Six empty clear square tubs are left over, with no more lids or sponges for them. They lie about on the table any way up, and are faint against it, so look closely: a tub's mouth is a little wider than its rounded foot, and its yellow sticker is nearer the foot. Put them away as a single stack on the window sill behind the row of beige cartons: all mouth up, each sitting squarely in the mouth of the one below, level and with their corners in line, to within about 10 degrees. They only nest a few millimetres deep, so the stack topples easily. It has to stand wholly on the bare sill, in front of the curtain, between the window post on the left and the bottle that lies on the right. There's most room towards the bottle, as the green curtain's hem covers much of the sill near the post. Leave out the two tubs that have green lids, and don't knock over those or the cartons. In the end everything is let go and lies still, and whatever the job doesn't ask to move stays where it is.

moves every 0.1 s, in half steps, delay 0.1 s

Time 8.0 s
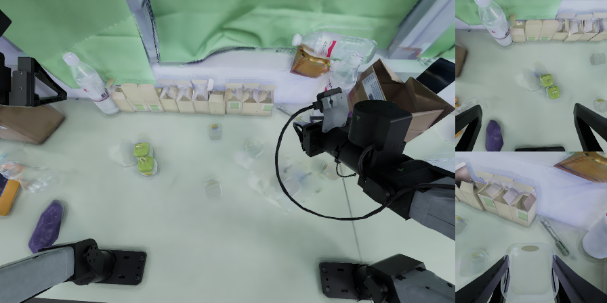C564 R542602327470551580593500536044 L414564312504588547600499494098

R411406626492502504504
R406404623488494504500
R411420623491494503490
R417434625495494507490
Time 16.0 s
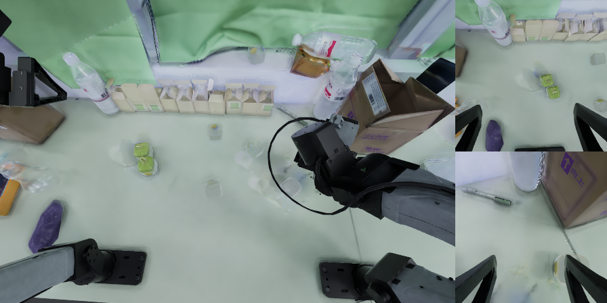C564 R560616309534567566591496458071 L414564312504588547600499494098

R567506444523532494500
R541498468517522497500
R526498479511512498500
R516498487508508498500
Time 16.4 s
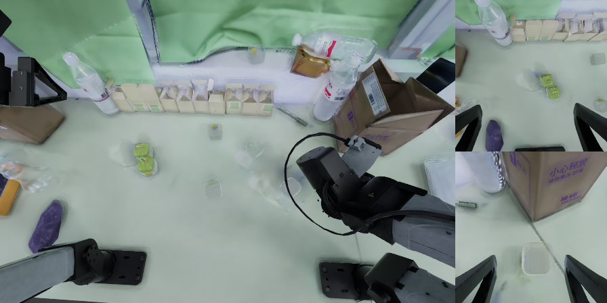C564 R568617301545561566583498445071 L414564312504588547600499494098

R513500487507504497500
R513502487507502497500
R512502486
R508500491
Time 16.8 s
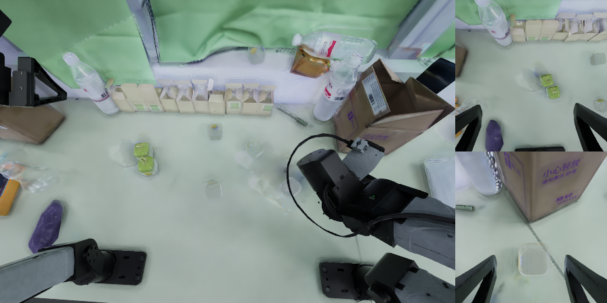C564 R569617300547559566582498443071 L414564312504588547600499494098

R504500498
hold
hold
hold
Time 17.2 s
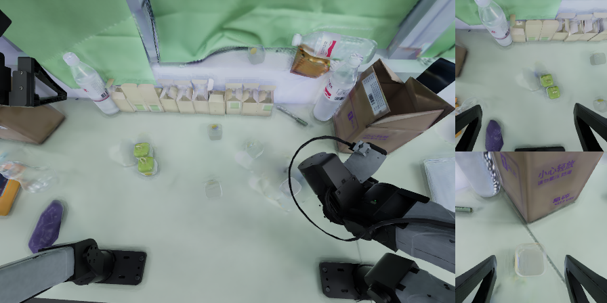C564 R570617299547557567582499443071 L414564312504588547600499494098

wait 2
R502516504
R506534509497496501500
R514554512494494498500
R521570512487492494500
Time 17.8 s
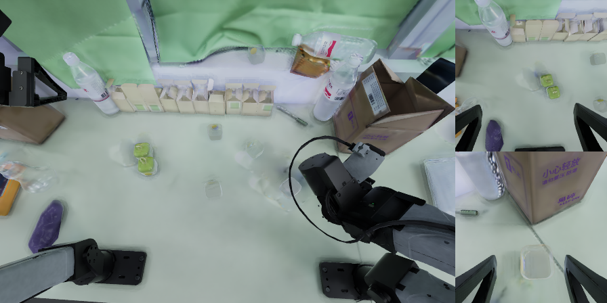C564 R569619301545555570582505443071 L414564312504588547600499494098

R520570509484492491500
R517564504484492491500
R510544500486494493500
R508528496486496495500
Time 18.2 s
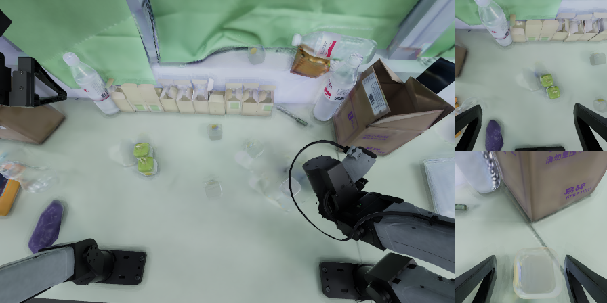C564 R572628304544555571583503445071 L414564312504588547600499494098

R504516498489498498500
R504514501491498499500
R503512499491498499500
R503512499493498500500
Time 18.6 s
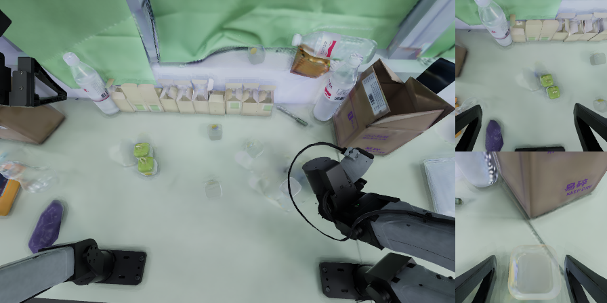C564 R572629304545556570584501446071 L414564312504588547600499494098

R502508501
R502506501
hold
hold
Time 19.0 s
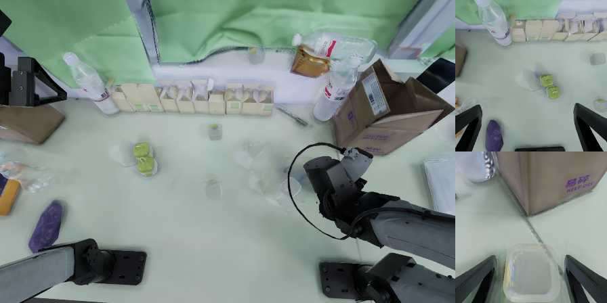C564 R573630303544558568584499446071 L414564312504588547600499494098

hold
hold
R500500500500502500466
R500500500500502500466
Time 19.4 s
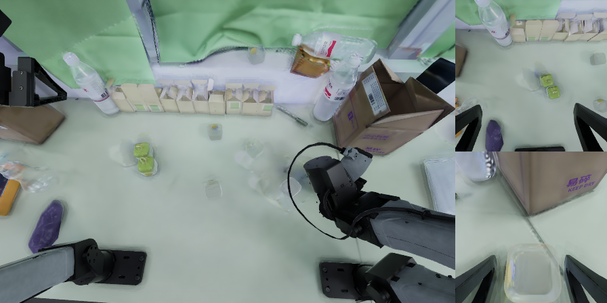C564 R573631303544558568584499446053 L414564312504588547600499494098

R500498500500502500484
R500498500500500500493
R499498502500500500493
R500498500500500500493
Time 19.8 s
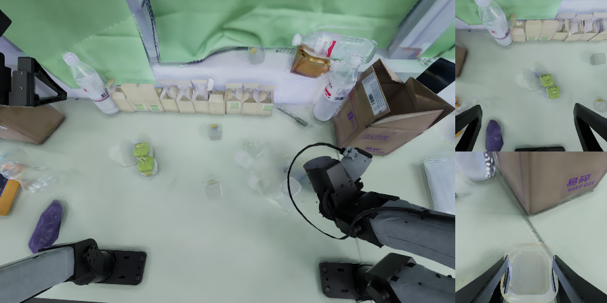C564 R573631303544558568584499446045 L414564312504588547600499494098

R500482500
R500466500
R481424514503494502490
R461386532510488507490
R417374562512472511504
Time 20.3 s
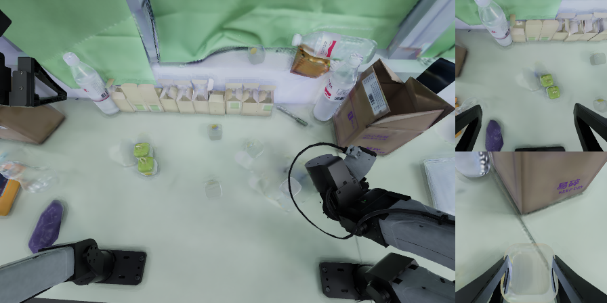C564 R574626302546561565584493447044 L414564312504588547600499494098

R382386574508454510500
R367404588503440507490
R372416594500434500490
R379420606502430497504
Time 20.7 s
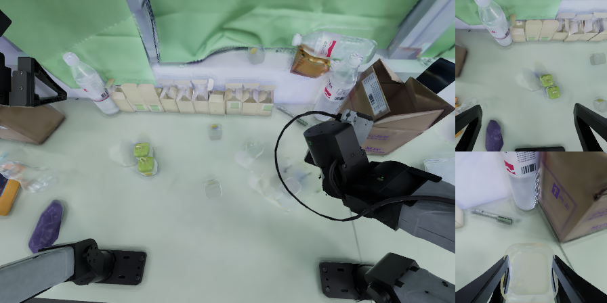C564 R558607315529559576593501463044 L414564312504588547600499494098

R385418615506426495500
R390416619507426493490
R388418617507424493490
R379416613504424498504
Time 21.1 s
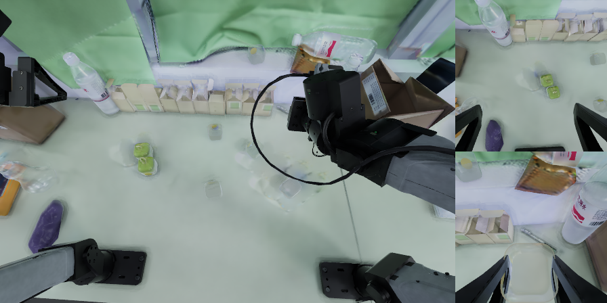C564 R542594334504556583600502494044 L414564312504588547600499494098

R372414609502424504500
R376422604499430504490
R382430598498438506490
R415454599501460503504
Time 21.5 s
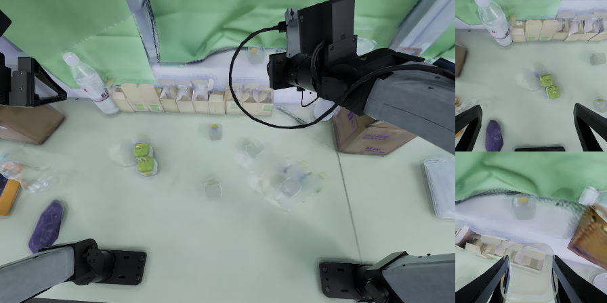C564 R525582354478558579597503525045 L414564312504588547600499494098

R446472601506478499500
R474488581507492497490
R489494563505498496490
R495492535505498496504
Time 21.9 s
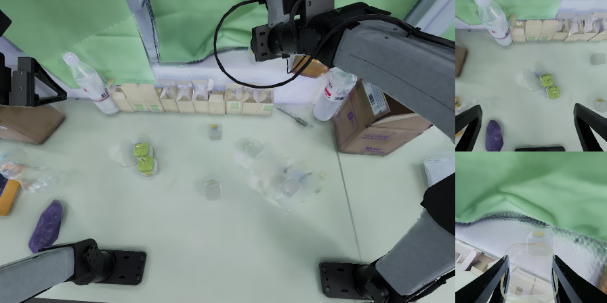C564 R517580369471558576594502534045 L414564312504588547600499494098

R494484520506498499500
R496486509506498499490
R497488508
R497490508504498501504
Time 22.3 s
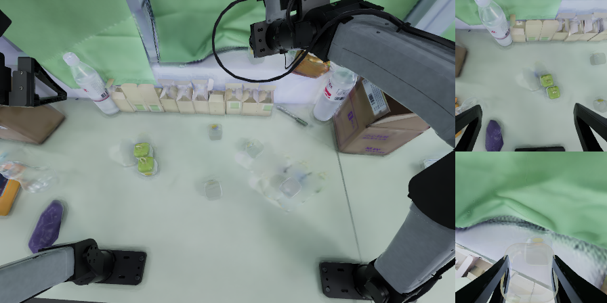C564 R516580372471558576594501534045 L414564312504588547600499494098

R497492508
R497492508504498501490
R498494506
R498496503502498501504
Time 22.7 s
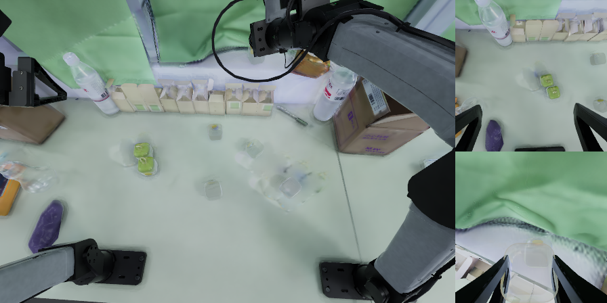C564 R516579372471557577594501535045 L414564312504588547600499494098

hold
R499498502500500500490
hold
R498500499500500500504
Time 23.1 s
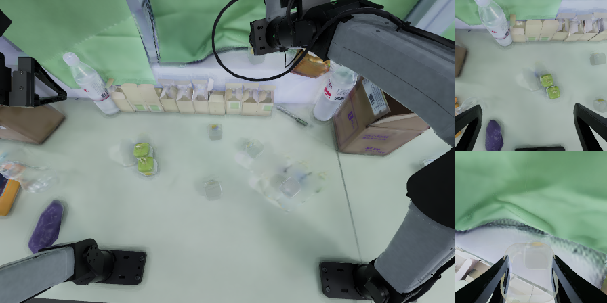C564 R516579373471557577594500535045 L414564312504588547600499494098

hold
R499502497500500500490
R499504502
R499508504500500500504
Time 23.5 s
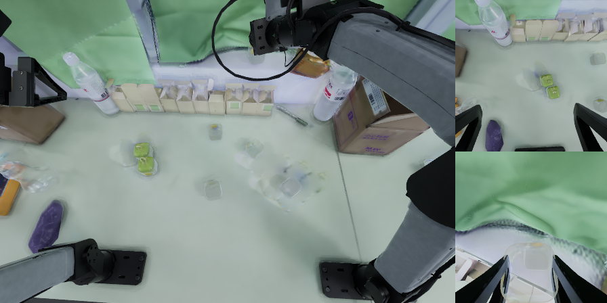C564 R516578373471556577594500535045 L414564312504588547600499494098

R501518516500502500500
R502526526501504498490
R505532532
R506528533501506498504
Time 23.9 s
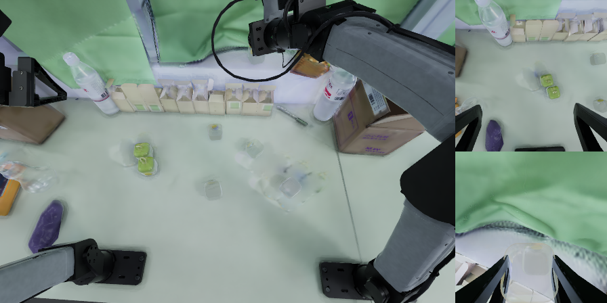C564 R516582376471557577594500534045 L414564312504588547600499494098

R508516527501506498500
R507506522503506499490
R507498512504506498490
R507496507503504499504
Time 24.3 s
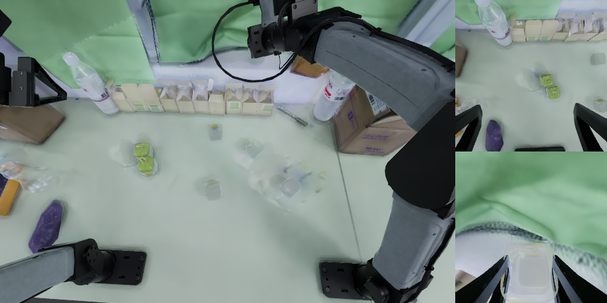C564 R516585380473557578594500533045 L414564312504588547600499494098

R505496506
R507496505503504499490
R505496503
R505498503501504498504
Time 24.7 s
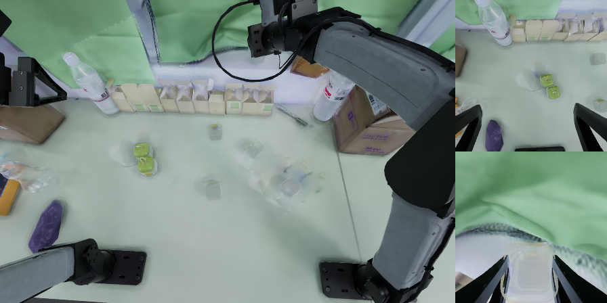C564 R516585380473556578594500533045 L414564312504588547600499494098

R506500502
R503500502500502500490
hold
R500502500500500500504
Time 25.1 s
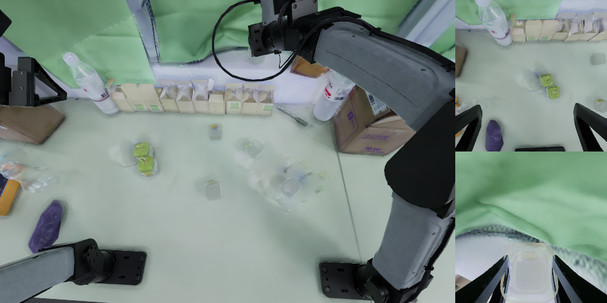C564 R516584380474556579595499532045 L414564312504588547600499494098

hold
R501512503497500498490
R501524503
R501526503494500498504
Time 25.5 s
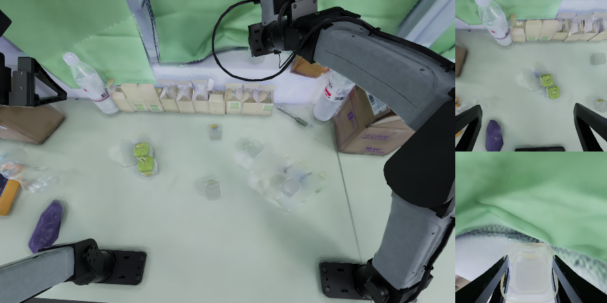C564 R516585380474556579595499532045 L414564312504588547600499494098

R499524502
R500516500497500498490
R498508499
R498506499498500499504
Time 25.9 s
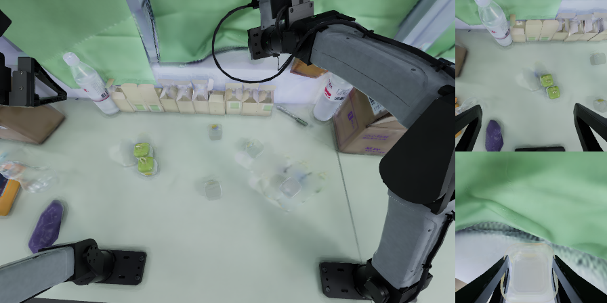C564 R517588381475557578595499531045 L414564312504588547600499494098

R498506499
R498506499498500499490
R499504497
R498506499498498499504
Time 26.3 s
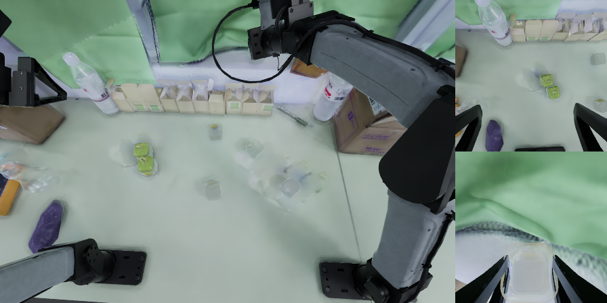C564 R517588381475558578595499531045 L414564312504588547600499494098

R498506499
R498504499500500500490
R498504499
R498506499499500502504
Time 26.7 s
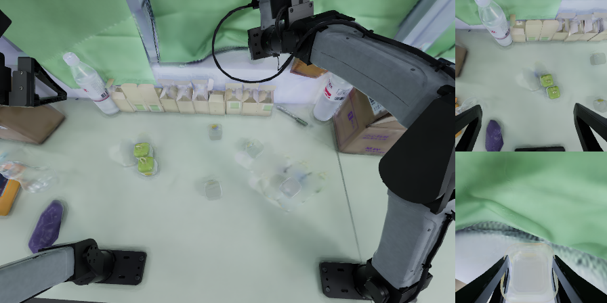C564 R517588381475558578595499531045 L414564312504588547600499494098

R498504499
R498504499500500500490
R498504499500498500527
R499504497500500500528
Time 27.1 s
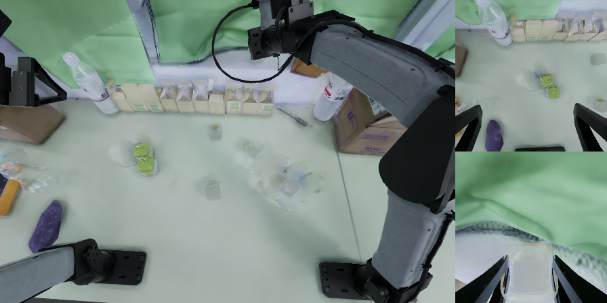C564 R517588381475558578595499531050 L414564312504588547600499494098

R499504497500500500516
R499506497
R499504497
hold
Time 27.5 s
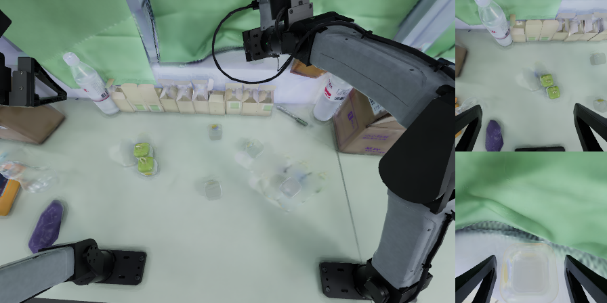C564 R517588381475558578595499531071 L414564312504588547600499494098

R504498483
R509492470
R522478425
R532436393507498505500
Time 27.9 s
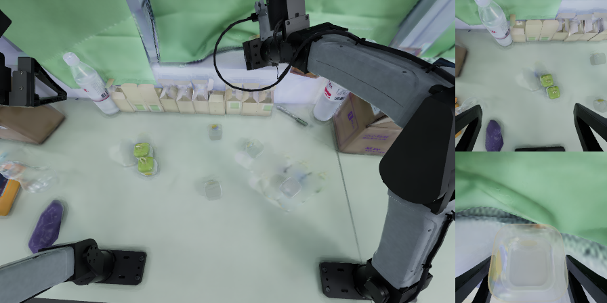C564 R518596378477562575595498531071 L414564312504588547600499494098

R525434367514492507500
R509460356518484510500
R489522347512476508500
R475564349504470505500
